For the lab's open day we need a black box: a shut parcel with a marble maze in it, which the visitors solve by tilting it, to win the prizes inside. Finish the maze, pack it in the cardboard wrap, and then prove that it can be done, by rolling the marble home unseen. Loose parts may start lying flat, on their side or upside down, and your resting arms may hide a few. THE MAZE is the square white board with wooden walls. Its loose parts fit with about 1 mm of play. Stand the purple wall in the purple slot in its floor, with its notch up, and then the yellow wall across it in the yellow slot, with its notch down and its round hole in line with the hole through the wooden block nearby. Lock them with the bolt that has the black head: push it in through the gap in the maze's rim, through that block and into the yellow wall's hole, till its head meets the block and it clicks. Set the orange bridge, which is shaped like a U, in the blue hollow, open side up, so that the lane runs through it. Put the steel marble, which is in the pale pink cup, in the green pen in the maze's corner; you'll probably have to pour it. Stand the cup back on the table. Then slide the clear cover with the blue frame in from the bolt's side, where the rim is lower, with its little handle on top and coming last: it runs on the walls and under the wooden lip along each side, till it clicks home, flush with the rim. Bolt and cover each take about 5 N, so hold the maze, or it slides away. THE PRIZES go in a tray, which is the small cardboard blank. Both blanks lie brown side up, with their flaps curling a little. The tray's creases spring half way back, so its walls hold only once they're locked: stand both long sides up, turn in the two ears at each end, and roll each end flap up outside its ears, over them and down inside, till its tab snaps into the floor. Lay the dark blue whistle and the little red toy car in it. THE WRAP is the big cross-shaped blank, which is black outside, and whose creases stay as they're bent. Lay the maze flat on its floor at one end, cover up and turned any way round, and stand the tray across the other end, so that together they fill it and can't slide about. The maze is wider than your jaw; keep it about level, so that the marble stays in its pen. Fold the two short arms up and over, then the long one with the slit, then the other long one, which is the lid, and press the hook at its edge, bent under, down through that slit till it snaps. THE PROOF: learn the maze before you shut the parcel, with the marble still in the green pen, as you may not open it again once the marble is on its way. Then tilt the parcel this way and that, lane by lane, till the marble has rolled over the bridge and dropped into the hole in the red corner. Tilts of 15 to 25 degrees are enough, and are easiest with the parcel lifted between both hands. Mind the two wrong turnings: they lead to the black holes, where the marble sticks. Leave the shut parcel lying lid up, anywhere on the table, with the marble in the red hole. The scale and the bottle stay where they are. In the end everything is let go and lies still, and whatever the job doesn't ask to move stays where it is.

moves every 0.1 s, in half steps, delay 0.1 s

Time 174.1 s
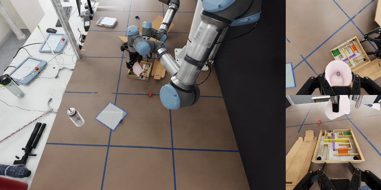C555 R497754511487581442402500522079 L483727469499600500568500573075

hold
hold
hold
hold
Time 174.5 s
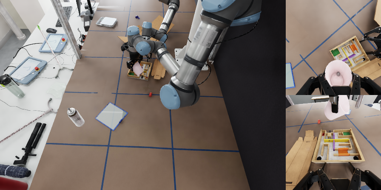C555 R497754511487581442402500522079 L483727469500600500568500573075

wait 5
L498512498496498496490
L498524498492500490490
L498534498487500486490
L498542500485500483490
L498544500483500483490
